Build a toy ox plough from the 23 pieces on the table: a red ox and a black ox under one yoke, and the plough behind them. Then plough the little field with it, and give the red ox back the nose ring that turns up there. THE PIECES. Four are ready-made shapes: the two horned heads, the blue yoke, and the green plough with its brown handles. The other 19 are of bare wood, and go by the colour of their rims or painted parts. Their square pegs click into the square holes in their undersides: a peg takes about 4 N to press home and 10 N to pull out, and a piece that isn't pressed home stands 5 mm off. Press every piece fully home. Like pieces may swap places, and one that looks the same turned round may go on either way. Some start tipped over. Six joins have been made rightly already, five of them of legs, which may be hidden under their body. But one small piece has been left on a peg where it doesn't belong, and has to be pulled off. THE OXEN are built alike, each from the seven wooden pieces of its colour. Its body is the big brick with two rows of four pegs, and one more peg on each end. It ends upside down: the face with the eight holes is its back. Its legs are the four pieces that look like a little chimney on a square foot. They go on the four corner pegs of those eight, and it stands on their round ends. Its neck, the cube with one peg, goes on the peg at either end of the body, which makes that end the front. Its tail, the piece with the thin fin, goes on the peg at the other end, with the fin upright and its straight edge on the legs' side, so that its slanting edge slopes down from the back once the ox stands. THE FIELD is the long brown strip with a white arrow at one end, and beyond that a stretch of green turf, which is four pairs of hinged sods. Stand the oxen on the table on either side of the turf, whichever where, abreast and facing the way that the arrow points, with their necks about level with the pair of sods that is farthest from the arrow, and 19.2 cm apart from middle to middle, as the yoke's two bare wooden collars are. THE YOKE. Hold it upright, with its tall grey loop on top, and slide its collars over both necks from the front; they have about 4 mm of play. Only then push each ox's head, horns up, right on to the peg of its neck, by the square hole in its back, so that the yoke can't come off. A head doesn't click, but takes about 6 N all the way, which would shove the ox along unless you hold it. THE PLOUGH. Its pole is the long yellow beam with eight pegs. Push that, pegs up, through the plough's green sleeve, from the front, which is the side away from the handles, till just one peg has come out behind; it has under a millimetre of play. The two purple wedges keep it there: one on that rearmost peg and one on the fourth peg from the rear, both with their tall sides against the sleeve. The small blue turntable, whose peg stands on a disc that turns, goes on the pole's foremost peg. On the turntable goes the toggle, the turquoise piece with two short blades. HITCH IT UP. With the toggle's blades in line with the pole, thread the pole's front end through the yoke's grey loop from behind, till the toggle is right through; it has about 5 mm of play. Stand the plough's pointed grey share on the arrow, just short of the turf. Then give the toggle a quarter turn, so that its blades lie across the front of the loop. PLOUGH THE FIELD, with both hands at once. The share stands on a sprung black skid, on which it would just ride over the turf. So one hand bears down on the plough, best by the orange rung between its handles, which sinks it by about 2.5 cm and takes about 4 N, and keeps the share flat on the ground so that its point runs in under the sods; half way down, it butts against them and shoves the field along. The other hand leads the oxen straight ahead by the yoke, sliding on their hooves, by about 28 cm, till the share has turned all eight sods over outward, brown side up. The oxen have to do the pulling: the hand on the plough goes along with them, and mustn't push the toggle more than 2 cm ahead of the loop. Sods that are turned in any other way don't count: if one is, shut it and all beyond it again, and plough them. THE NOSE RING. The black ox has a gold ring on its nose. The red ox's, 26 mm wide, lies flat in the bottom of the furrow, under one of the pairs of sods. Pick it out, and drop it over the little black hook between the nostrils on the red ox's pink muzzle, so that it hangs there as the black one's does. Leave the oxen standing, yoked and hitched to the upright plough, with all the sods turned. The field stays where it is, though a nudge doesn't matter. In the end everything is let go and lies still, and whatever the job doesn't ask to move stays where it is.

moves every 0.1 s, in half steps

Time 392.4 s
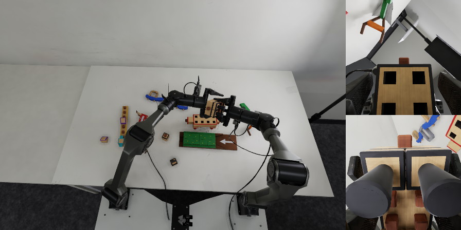C561 R544691370419526553482575436063 L555697376598520496518427566091

L498504501
L498504501
L498504501
L498504501
L498504501
L498504501
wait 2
L498502501500500500460
L498502501500500500460
L500502500500500500460
